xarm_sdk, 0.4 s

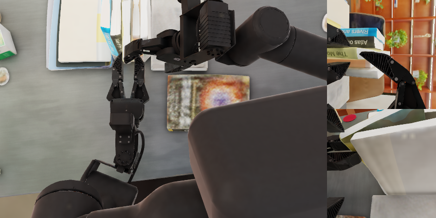R 326 114 156, 3 59 -81, -13 -80 -59, 108. L 350 149 161, 99 -12 -4, -12 -99 0, 30. Camera 97 94 893, 16 -2 -99, -12 -99 0
right.set_servo_cartesian([326.3, 114.1, 156.4, -144.0, 3.0, -7.1])
right.set_gripper_position(850)
left.set_servo_cartesian([349.8, 148.8, 161.2, 177.3, -87.9, -4.1])
left.set_gripper_position(237)

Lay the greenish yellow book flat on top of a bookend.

right.set_servo_cartesian([312.2, 109.5, 143.7, -145.9, 3.5, -7.4])
left.set_servo_cartesian([349.9, 148.9, 161.1, 178.8, -87.8, -5.6])
left.set_gripper_position(221)
